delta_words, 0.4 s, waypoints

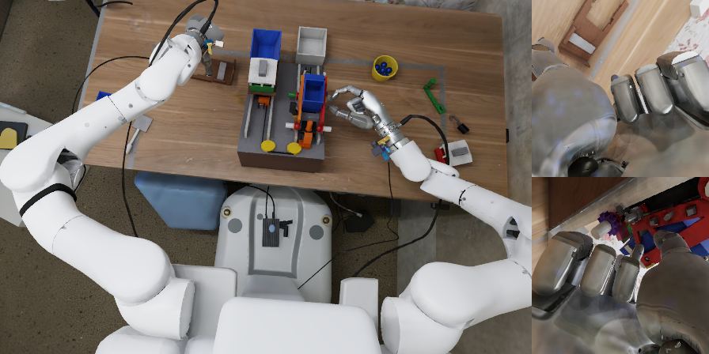R 188 853 385, -94 31 14, -19 -13 -97, 19, tips -59 -146 234, -56 -173 235, -29 -143 139, -8 -144 134, 11 -149 126. L -170 850 522, -38 92 6, 14 -1 99, 88, tips -78 118 220, -79 223 220, -33 153 124, -12 156 120, 8 161 112. Camera 1037, 0 98 20, 100 0 0

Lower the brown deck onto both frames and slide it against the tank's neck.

R right 10 down 14 near 1 tipnear 1 cw 1 tipright 1 open 2t500500500i500500500l500500500 L left 28 down 34 away 23 tipaway 1 cw 1 tipleft 4 open 3t500500500i500500500r500500500
